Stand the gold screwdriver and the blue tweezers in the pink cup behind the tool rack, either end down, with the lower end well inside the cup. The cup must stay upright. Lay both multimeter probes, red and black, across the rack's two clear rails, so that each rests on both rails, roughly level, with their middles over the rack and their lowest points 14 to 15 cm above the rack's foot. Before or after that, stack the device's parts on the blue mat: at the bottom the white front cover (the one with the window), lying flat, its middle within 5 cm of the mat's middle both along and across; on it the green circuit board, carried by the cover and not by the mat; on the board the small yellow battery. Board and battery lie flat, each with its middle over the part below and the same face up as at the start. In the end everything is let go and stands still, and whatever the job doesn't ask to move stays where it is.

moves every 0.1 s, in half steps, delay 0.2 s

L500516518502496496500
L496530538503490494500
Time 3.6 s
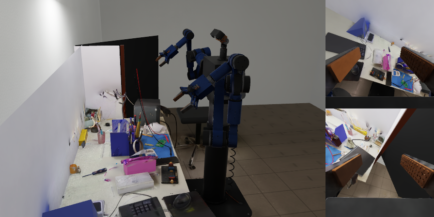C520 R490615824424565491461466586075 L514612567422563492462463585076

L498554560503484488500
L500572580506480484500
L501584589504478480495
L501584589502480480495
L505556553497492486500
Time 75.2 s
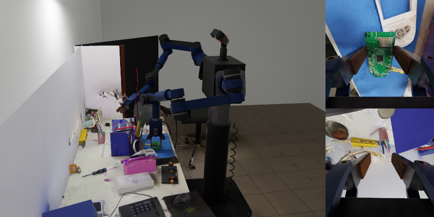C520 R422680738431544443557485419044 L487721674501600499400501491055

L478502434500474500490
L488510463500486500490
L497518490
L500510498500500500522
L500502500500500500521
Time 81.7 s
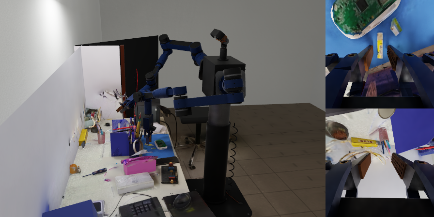C520 R422680738431544443557485419044 L477723697501600500468501405030

L500506500500500500470
L502502500500500500470
L500502500500500500482
L500502500500500500489
L500500500500500500489
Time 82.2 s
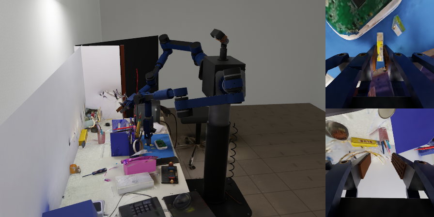C520 R422680738431544443557485419044 L477725697501600500468501405012

L500500500500500500489
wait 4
L500478500
L500456500
L514454501500524500490
L530462503500546500490
L538480502500554500490
L540494502500560500490
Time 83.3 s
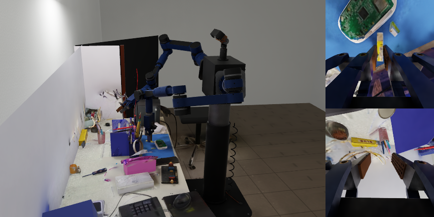C520 R422680738431544443557485419044 L479717698501600500455501410012

L544498504500562500490
L546500504500562500490
L544500504500560500490
L542500504500556500490
L526516503500534500490
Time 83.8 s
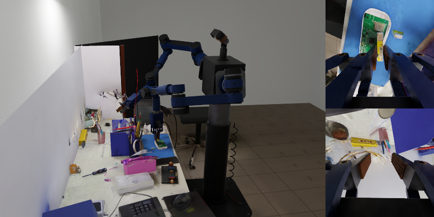C520 R422680738431544443557485419044 L492716699502600499413501451012

L510530501500514500490
L504526498
L502518500
L500508500500500500514
L500502500500500500513
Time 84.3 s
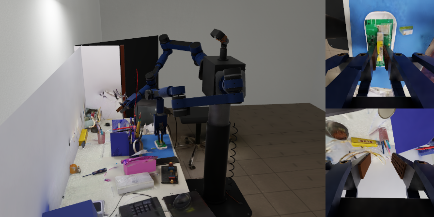C520 R422680738431544443557485419044 L496721700501600499404501472012

L500500500500500500511
hold
hold
hold
L500482500
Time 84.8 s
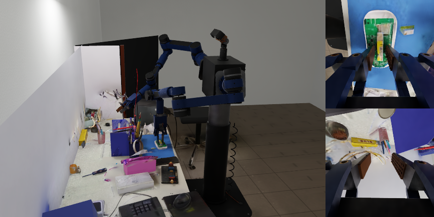C520 R422680738431544443557485419044 L496721700501600499404501472023

L500462500
L502442484500500500508
L503428468500500500508
L506436436500498502525
L513450411500498502522
L513458411500500500530
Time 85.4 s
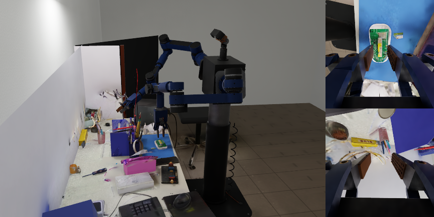C520 R422680738431544443557485419044 L498706693501600499404501472037

L510462417500500500519
L508470436500500500519
L504478456500500500510
L502490478500500500506
L499498494
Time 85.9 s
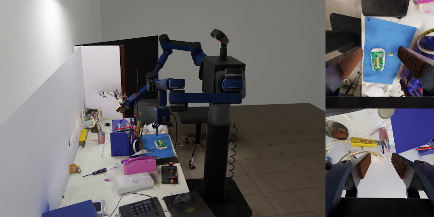C520 R422680738431544443557485419044 L501698674501600499404501472071

hold
hold
hold
hold
hold
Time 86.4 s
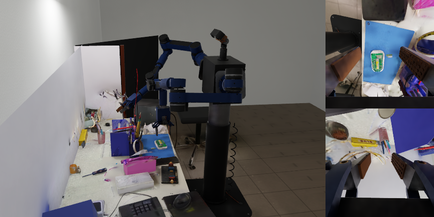C520 R422680738431544443557485419044 L501697673501600499404501472073

hold
hold
hold
hold
hold
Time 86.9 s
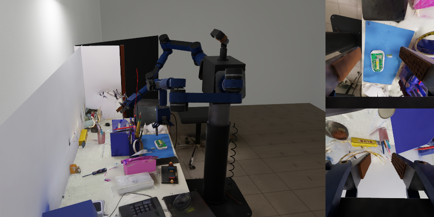C520 R422680738431544443557485419044 L501697673501600499404501472073

hold
hold
hold
hold
hold
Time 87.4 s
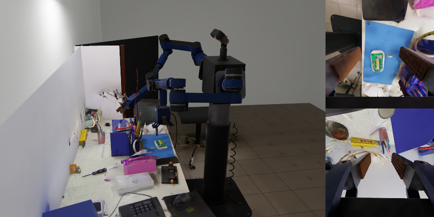C520 R422680738431544443557485419044 L501697673501600499404501472073

done
